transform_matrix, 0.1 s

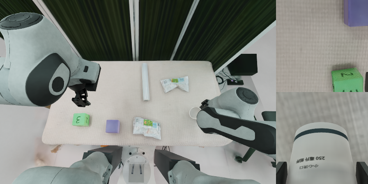R 332 -334 76, 0 -1 -100, -98 19 0, 65. L 324 254 298, -4 -1 -100, -100 -4 4, 85. Camera 160 30 766, 38 3 -92, 9 -100 1
right matrix: -0.194 -0.981 -0.002 0.332 -0.981 0.194 -0.010 -0.334 0.011 0.000 -1.000 0.076; gripper: 0.065
left matrix: 0.038 -0.998 -0.042 0.324 -0.999 -0.038 -0.008 0.254 0.006 0.042 -0.999 0.298; gripper: 0.085

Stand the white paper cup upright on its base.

right matrix: -0.180 -0.983 0.046 0.332 -0.952 0.186 0.243 -0.333 -0.247 0.000 -0.969 0.077
